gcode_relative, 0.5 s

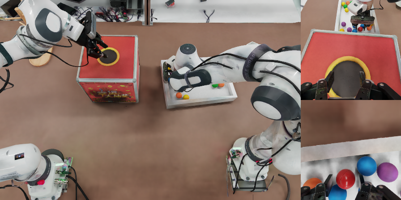R 417 -198 47, 0 0 -100, 100 -8 0, 51. L 485 178 325, 1 -58 -82, -100 -2 0, 52. Camera -73 23 1027, 38 -5 -92, -9 -100 2

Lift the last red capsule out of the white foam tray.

T1 G91 G1 X0.2 Y-0.6 Z-0.3 A0.1 B-0.1 C0.0 S46.2
T2 G91 G1 X-0.4 Y0.6 Z-0.8 A0.0 B0.0 C0.0 S52.0
